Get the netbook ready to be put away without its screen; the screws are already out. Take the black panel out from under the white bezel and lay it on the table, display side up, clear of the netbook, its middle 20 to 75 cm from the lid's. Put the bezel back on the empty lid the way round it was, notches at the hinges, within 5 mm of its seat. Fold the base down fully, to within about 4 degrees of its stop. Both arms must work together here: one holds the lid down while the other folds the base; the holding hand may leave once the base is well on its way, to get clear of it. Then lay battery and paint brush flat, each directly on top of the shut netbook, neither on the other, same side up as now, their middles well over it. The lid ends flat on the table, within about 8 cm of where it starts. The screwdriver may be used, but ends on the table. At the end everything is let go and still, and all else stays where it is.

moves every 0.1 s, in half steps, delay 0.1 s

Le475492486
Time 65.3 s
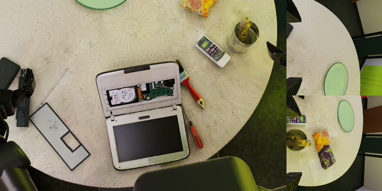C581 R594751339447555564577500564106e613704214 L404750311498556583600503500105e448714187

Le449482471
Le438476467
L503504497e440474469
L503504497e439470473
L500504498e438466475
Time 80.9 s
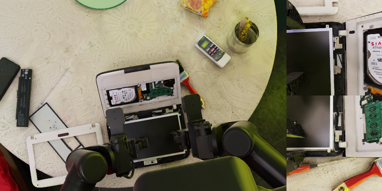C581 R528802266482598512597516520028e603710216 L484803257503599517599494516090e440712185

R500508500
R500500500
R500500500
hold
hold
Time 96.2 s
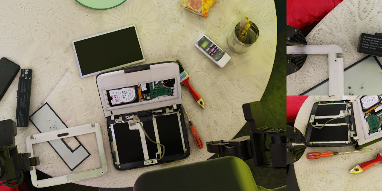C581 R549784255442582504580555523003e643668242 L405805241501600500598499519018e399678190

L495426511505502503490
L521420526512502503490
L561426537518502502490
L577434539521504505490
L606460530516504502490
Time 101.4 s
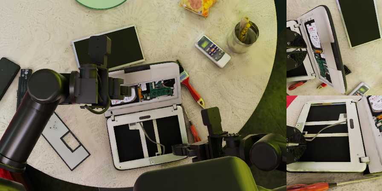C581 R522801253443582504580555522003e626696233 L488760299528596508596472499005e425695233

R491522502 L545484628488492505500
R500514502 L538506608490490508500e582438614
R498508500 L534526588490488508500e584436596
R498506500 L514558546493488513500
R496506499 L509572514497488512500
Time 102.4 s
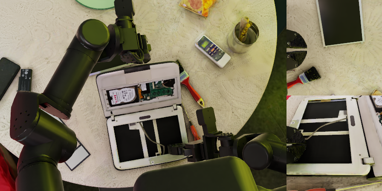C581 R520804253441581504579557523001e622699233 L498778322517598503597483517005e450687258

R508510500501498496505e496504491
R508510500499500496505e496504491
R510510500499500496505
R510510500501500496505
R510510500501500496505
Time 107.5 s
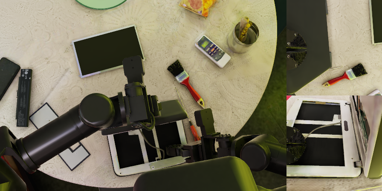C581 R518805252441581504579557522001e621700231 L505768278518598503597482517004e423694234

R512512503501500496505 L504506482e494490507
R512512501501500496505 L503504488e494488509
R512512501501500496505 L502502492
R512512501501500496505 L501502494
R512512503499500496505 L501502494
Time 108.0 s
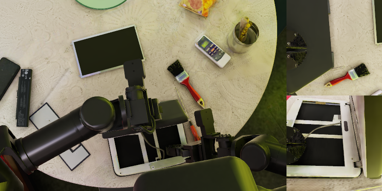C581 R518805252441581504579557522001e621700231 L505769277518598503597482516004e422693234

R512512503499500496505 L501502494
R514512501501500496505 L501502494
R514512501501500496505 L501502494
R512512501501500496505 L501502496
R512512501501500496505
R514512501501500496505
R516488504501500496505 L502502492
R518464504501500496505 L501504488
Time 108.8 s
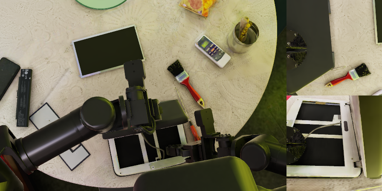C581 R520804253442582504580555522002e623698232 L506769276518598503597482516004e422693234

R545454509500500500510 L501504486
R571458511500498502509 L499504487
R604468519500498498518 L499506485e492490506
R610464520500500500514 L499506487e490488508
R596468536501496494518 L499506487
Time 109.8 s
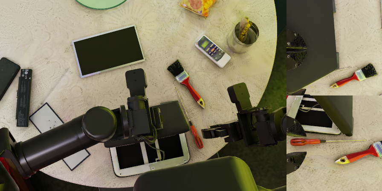C581 R549791270461592499587537533031e634683246 L507771270518598502597482516004e420693232

R464484596506480475500 L502516476
R464484596507480473500 L505526462
R465486594507478473500 L508538450
R463484594507478473500 L508546449
R469488587507480473500 L507552452
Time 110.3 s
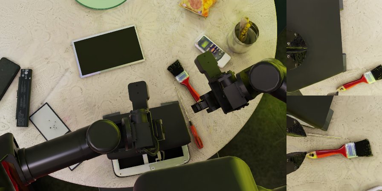C581 R543789292487599498585512551031e616695261 L508777262518598503597482516004e420695230

R468492583507480473500 L506556456
R477514554502486482500e422512549 L504556468
R482534531501494494500 L503552478
R498528508 L500538490
R498508500 L499526498
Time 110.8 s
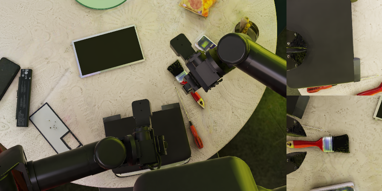C581 R539793304500600500581499558031e600699272 L510790253518598502597482516004e422699225

R496498501 L498520501
R496498501 L498518501
R496500499 L498516501
L497516503
Re502492509 L497510505
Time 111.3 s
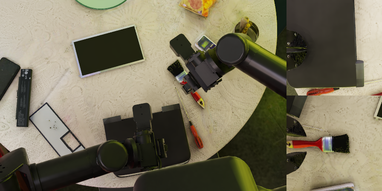C581 R539793304500600500581500558031e600698273 L510794252518598502597482516004e424700225

Re502492509 L498504508
L498502508
L498502508
L498502508
L498502508
L498500508
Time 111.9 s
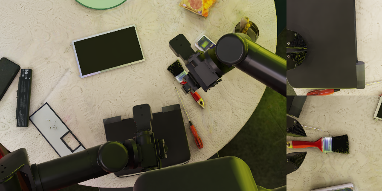C581 R538793304500600500581500559031e600698273 L510794252518598502597482516004e424700225

L499500506
L499500504
L499498504
hold
hold
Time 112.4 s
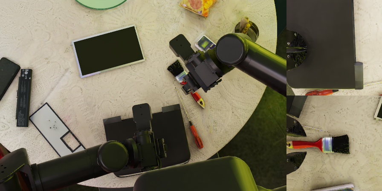C581 R538793304500600500581500559031e599698274 L510794252518598502597482516004e423699225

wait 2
R497516503 L498474501
R496534509 L496450501
R498544508 L461452517500500500511
R499542504 L423466529500500500511
R500536500 L389480543502498500522
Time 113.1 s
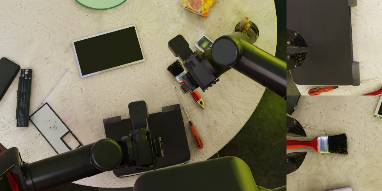C581 R538800305500600500581500559031e597699274 L502786255517598502597483516012e417694224

R500532500 L382484546502498500517
R500524500 L375488548501500502526
R500518500 L375488548502500500519
R500510500500502500485 L373490550500498500526e462454479
R500504500500502500485 L371494547500498502518e470462480
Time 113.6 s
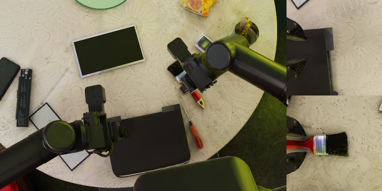C581 R538805306500600500581500558028e594699274 L472783265518598502597482515045e404681220

R500502500500500500472 L373496548503500503521
R502502499499500498479 L371498547507502506514
R502502499499500498480 L371500547512504509509
R502502499500500500480 L371502547516508512500
R502474499 L374504544518510512500
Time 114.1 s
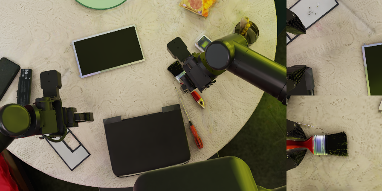C581 R537805306500600500581500558021e595699274 L441783277514599509598485510066e398672217

R502448499 L374504544520510513500
R497432503 L375508540518510512500
R499432504 L375510540518510512500
R500460502 L380510537516510512500
R501486502 L380510535516510512500
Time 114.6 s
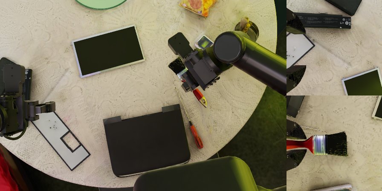C581 R537792306500600500581500558021e598698274 L411785289505597525600495498066e396669214

L418526524510506509500e507518498
L453540509505502505500e512528503
L492532500
L499514498
hold
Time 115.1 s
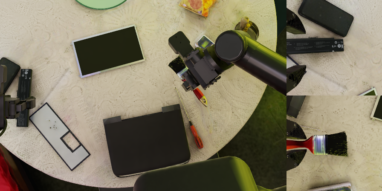C581 R538792306500600500581500558021e599698274 L399790292502595530600500495066e397671215

L502502499
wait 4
R489486477 L496520499500498500500
R478472454 L491540502500496500500
R463470423500506502490 L492550500
R456474407500514500490 L492548500500496500500
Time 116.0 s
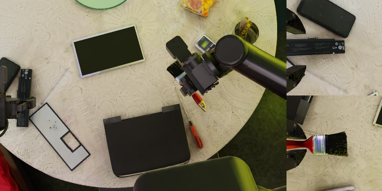C581 R534787298500600501583499556020e600700269 L398796293502595531600499496066e399674217

R452488390498522501490 L494542499
R447498386497530503490 L497538497
R449502385498532501490e502530433 L499528498
R449502385498532501490e497528436 L500520498
R451504387498530501490 L500510500500500500486
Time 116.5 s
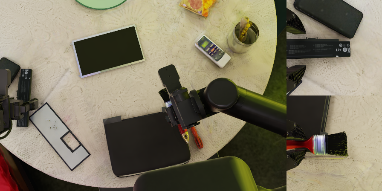C581 R523785273501600501594499533020e601707254 L397804293501595531600499497066e402679219

R453506388498530501490 L500504500500500500486
R466522420498520501490 L500500502500500500476
R480538448496508501490 L500500502500500500482
R496538483e495502503 L500500500500500500475
R498528491e499498512 L500500500500500500482
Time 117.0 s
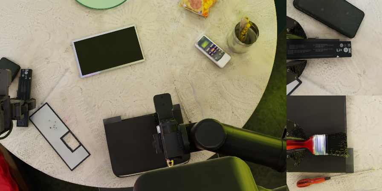C581 R516791257500600499598500518020e598712242 L397805293501595531600499497037e403680220

R500516502 L500500500500500500488
R499512504 L500500500500500500490
R497506503502500500514 L500472500500500500490
R497502503 L500444500500500500490
R498500501502500500515 L496426507
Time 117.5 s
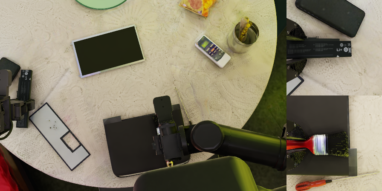C581 R516794257501600500598499518028e598712244 L397801291501596530600499497036e401677218

R498500501500500502508e502496517 L500424510
Re502496517 L502454509
R499500504 L500482508
R498472500 L501498502
R500446498
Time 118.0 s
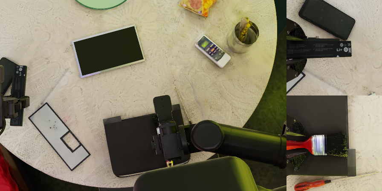C581 R516792257500600500598500519035e600710246 L397791292501595530600499497036e397672215

R519428507499500504500
R538424513498500508500
R570436525499500514500
R591450530498500518500e626412532
R609456532498502516500e632388532
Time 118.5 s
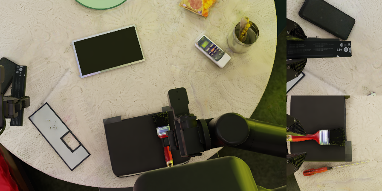C581 R530775261489599498598512519035e618697249 L397791293502595530600499497036e397672215

R607454534498502516500
R588462527497500512500
R574470524498500508500
R538484511
R519496505
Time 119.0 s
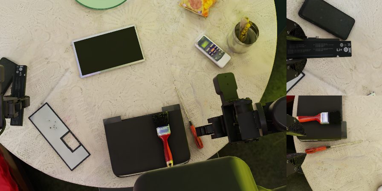C581 R547768267480598497596520519035e636678253 L397791293502595531600499497036e397672215

R499498496
hold
hold
hold
hold
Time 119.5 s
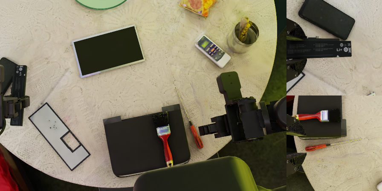C581 R547767267480598496596520518035e637676253 L397791293502595531600499497036e397671215

hold
hold
L525492490
L548482479
L583476464
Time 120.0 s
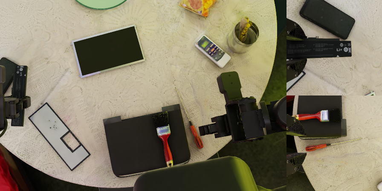C581 R547767267480598496596520518035e637675253 L403789290500595531600500498036e396670212

L597472457
L610478454499500498490
L610484454500498498490
L613494451500496498490
L611500449499494498490
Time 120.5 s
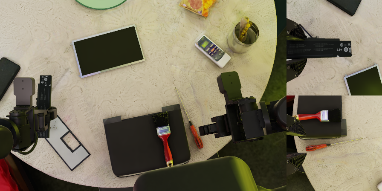C581 R547767267480598496596520518035e637675253 L425784281499595531600501501036e395670206

L614504447499494498490
L615502448499494498490
L618504446499494498490
L617504448499492498490e527552490
L618504446499492496490e533558490
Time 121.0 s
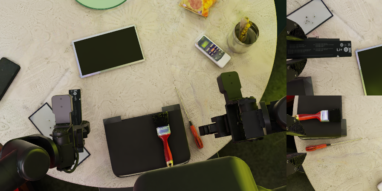C581 R547767267480598496596520518035e637675253 L451784269496595531600502509036e399678204

L615502448499494496490
L614502447499494498490
L615502448499494498490
L614504447499492496490
L611506451499492496490
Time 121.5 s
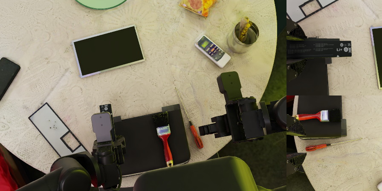C581 R547767267480598496596520518035e637675253 L477785257494595531599501517036e409692203

L579522461
L547540476e541536485
L513540489e524522487
L508530494
L502518500
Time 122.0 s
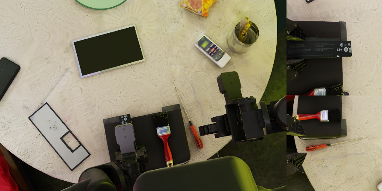C581 R547767267480598496596520518035e637675253 L488791252495595530598500519036e418701201

L504510499
L504504499500500500523
L504502499500500500523
L504502499500500500519
L503502497500500500507
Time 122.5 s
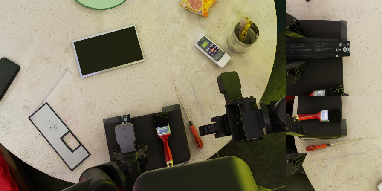C581 R547767267480598496596520518035e637675253 L488792252494595530598500519056e418701201

L503502497
hold
hold
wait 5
L500472500
L500444502
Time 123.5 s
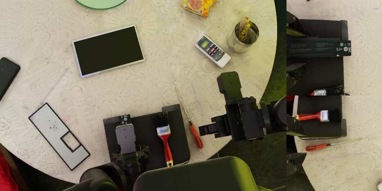C581 R547767267480598496596520518035e637675253 L488791251494595530598500519058e416699201

L479426503501502496500
L458422502502504492500
L424434500503504488500
L405446500506504483500
L385452497506504485500
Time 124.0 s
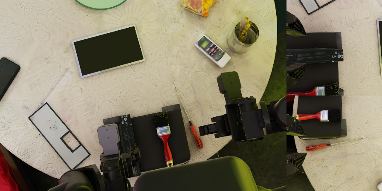C581 R547767267480598496596520518035e637675253 L476775251505595531598490516058e404684196

L390452496503506486500
L408460498503504488500
L424466500504502493500
L459482498
L484492500
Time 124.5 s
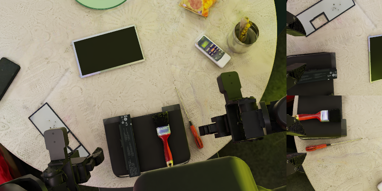C581 R547767267480598496596520518035e637675253 L456767250514593533597481513058e392659187

hold
hold
hold
hold
hold
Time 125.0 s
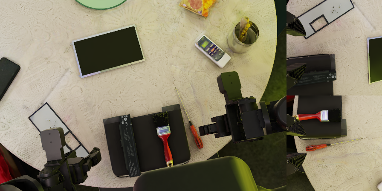C581 R547767267480598496596520518035e637675253 L456767250514593533597480512058e392657186

hold
hold
hold
hold
hold
